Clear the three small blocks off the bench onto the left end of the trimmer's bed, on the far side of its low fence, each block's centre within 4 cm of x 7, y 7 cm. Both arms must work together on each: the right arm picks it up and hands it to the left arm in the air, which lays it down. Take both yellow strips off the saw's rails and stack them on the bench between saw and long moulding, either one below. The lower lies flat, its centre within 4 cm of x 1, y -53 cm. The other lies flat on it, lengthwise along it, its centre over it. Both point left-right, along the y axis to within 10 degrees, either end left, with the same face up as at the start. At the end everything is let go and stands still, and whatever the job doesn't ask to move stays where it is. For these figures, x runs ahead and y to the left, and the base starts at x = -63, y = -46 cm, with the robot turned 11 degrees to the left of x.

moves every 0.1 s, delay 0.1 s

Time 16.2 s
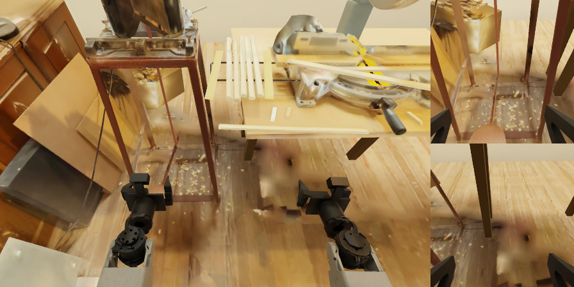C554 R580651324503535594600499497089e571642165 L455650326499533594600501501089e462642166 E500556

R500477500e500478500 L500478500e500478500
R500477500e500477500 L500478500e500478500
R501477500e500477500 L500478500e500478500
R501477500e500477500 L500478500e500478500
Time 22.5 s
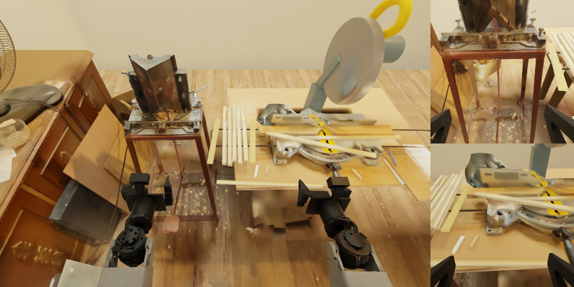C554 R583650323502535594600499498089e575641164 L457649324498533594600501502089e465641165 E500556

B520501500
B520501500
B520501500
B520501500
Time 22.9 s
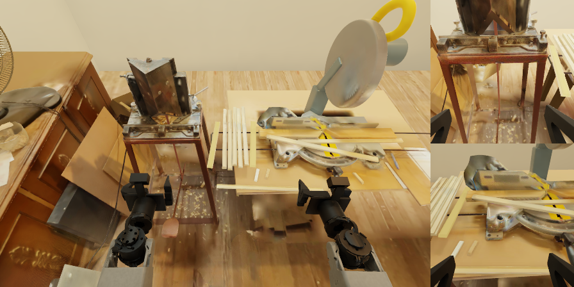C555 R578654325502535594600499499089e572645166 L453653325497533594600501503089e462645166 E500556

B519501500
B519501500
B519501500
B519501500
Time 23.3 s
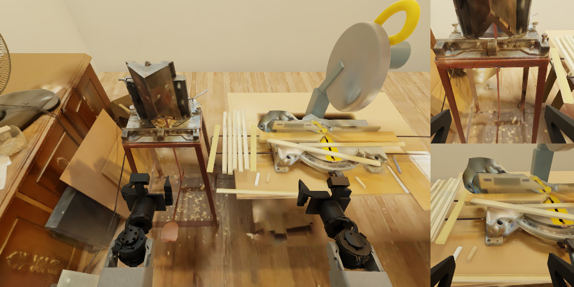C555 R581655320503535594600499497089e572646160 L455654322499533594600501501089e462646162 E500556

B519501500
B520502500
B520502500
B520502500
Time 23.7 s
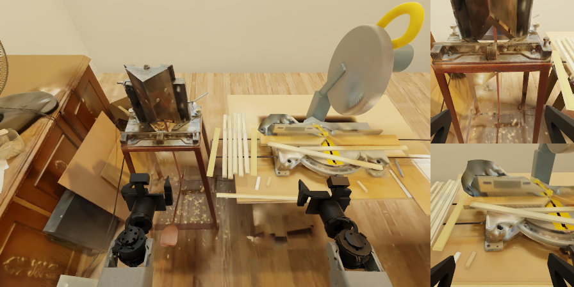C554 R580650327502535594600499499089e573641168 L454649327497533594600501503089e464641168 E500556

B520502500
B519501500
B519501500
B519501500
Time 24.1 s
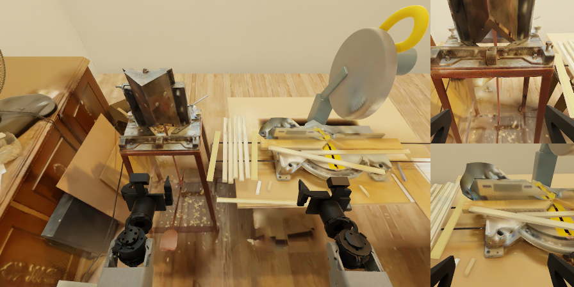C555 R581657322503535594600499497089e572648163 L455657324498533594600501501089e462649164 E500556

B519501500
B519501500
B520502500
B520502500
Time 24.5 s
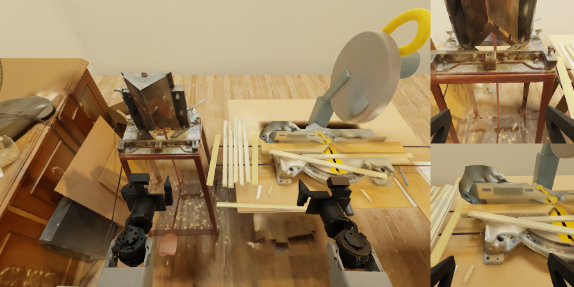C554 R584653327503535594600499497089e576644168 L459652329499533594600501501089e466644170 E500556

B520502500
B520502500
B519501500
B519501500
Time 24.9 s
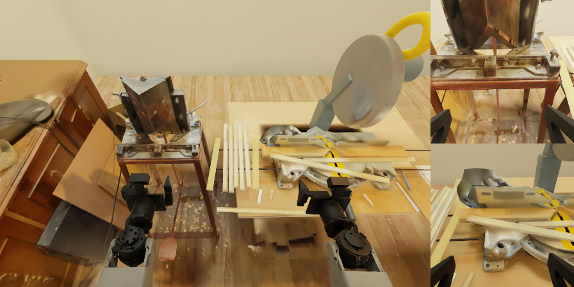C554 R582647323504535594600499496089e572638164 L457647327500533594600501500089e462639167 E500556

B519501500
B519501500
B520502500
B520502500
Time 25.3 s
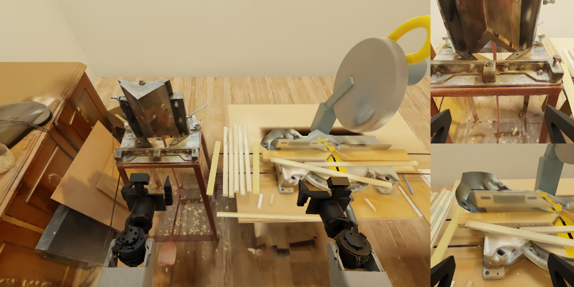C555 R578652320503535594600499498089e570643161 L453651322498533594600501502089e460643162 E500556

B520502500
B519502500
B519501500
B519501500
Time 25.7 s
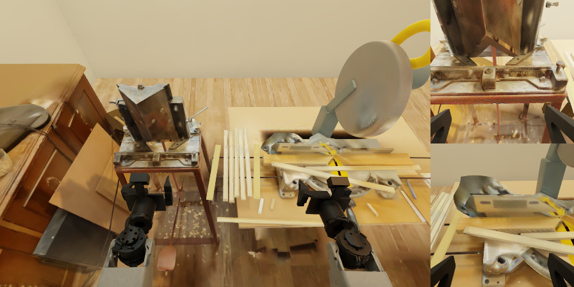C554 R578650324502535594600499498089e571641165 L453650325498533594600501502089e461642166 E500556

B519501500
B520501500
B515501500
B510501500
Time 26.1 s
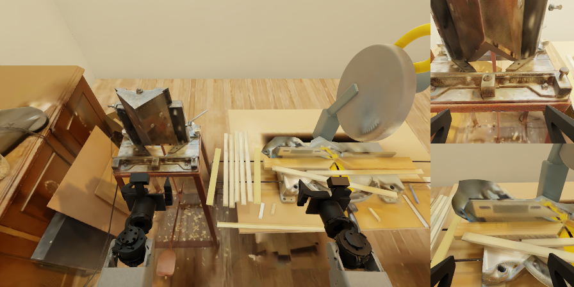C554 R580650326503535594600499497089e571641166 L455650328499533594600501501089e462642168 E500556

B505501500
hold
hold
hold
R496503498498501500487 L505499499499502500491
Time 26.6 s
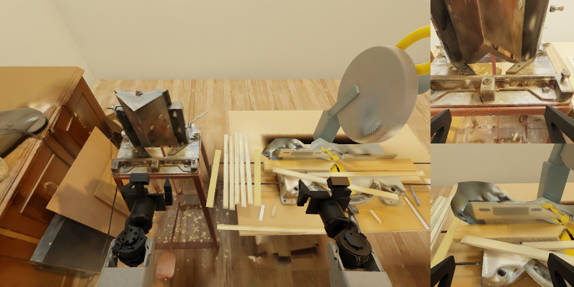C554 R579652324503535594600499497089e570644165 L454652326499533594600501501089e461644166 E500556

R491507496496502501487 L510499498499504500491
R480516491493503502480 L521499495498509501487
R472522487490505502487e483496494 L530500492497513502492e474495495
R465530483487507503480e477495494 L537501488496517503487
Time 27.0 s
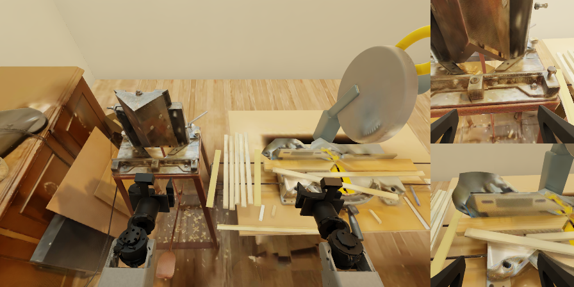C554 R575656322506541591600499493066e566643164 L460652325506536593600501493074e457644166 E500556

R461535481485507503487 L540501487495519503491
R461537480483508503480 L542501487495520503487
R473522487490504503487e487497499 L525499493498512502491e480498504
R490506496497501502494e515501500 L505498499500503501500e493499502
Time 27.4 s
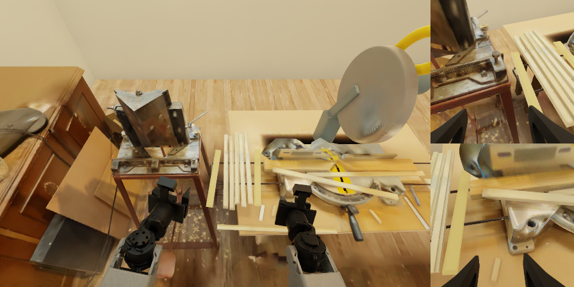C554 R559669315512559580599501484039e556642163 L476654319529543586595502467056e446642165 E500556

R507500500e529503501 L497497502e501500501
R508499500e524502502 L501497501e501500501
R500498501e520502503 L501497501e501499501
R498497501e520501503 L501497501e501499501
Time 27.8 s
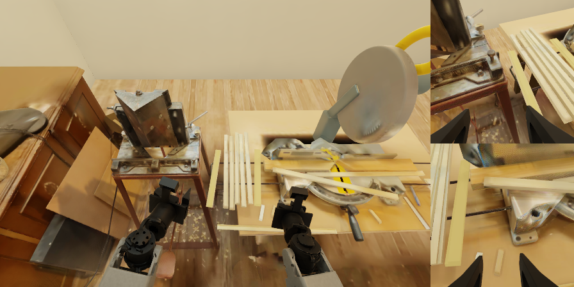C554 R560671314513561578599500483035e562642163 L476654319529543585594503467054e444642166 E500556

R485513493494503501500 L519498496498508501500
R486513493494503501500e501501504 L519499495498508501491e488499506
R486507496497501503500e510501504 L508497498500504501491e492499503
R498501499e524502505 L495498502e498499501
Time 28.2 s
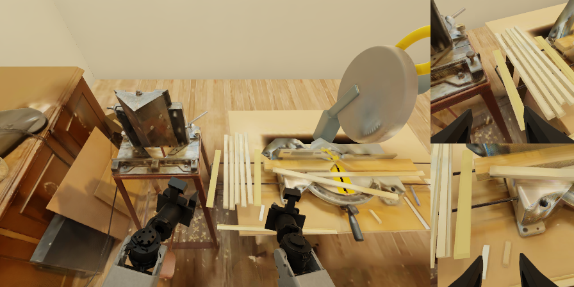C554 R554674312513564575598502481035e562643164 L482654318535545582591502460047e442642167 E500556

R509499500500502497500e528502506 Le499499500
Re526502506 Le499499500
Re525501506 Le499499500
R488515494493503501500 L518501495498508501500
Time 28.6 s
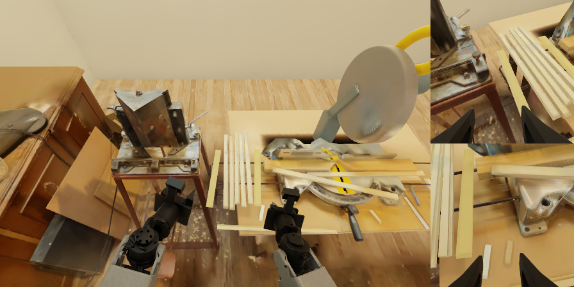C554 R554674312514564575598501481035e569644165 L481654318534545583592503460044e441642167 E500556

R490515494493503500500e500501506 L518500495498508501500e488499507
R488508497497501502500e509501506 L507499498499504501500e492499505
R496500499e523501506 L495498502e498499501
R508499499e528501507 Le500499500
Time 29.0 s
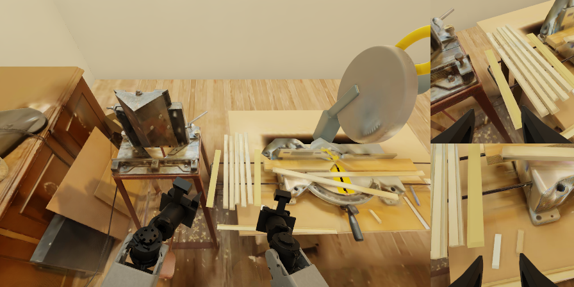C554 R550678311514568571598502479035e570645167 L486654317540546579589503454044e438642169 E500556

R503499499e527501508 Le500499500
R499499499e526500509 Le500499500
R487514494493503501500 L518500495498508501500
R489513494493503501500e492502506 L518500495498508501491e489500509
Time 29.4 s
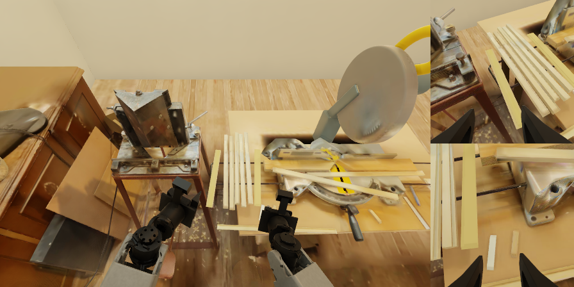C554 R552678311516569571597500478035e576645169 L487654316541547578588502453044e438642169 E500556

R487507496497501503500e502501506 L508498498499504501491e492499506
R489516497494502502500 L513500497498508502500
R500515499494503500500e506503511 L518500495498509501500e489500510
R498508500497502501500e514502512 L507498499500504501500e494499506
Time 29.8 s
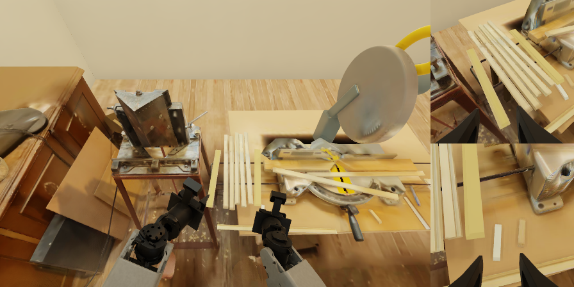C554 R548684309517574565597500475035e574646171 L495655314550549571582501442035e434643173 E500556

R491514499495502502500 L512500498499506502500
R497526500491502501500 L531503490496514501500
R496531504490503502500 L535501491496516501500
R497520504493502502500e485503511 L516500500498509503500
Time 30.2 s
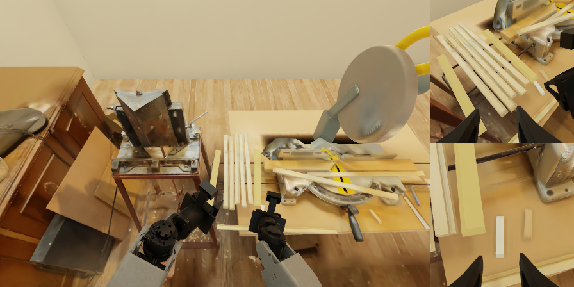C554 R546691310516580558596500473035e572648176 L505654310559552562573500431035e430643178 E500556

R500513503496502501500e484501506 L511501499498506502500
R499506500 L506501499499503501500
R497503498 L501503499
R499502497 L499503500
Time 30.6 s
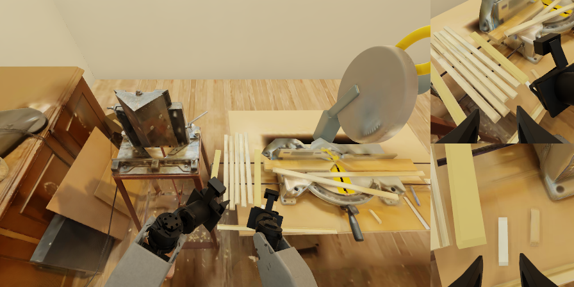C554 R545695312517582555596500471035e566649178 L509654311562554557567500426035e427644184 E500556

R500502497 L500503499
R500502496 L500502499
R500502497 L500503499
R502501498
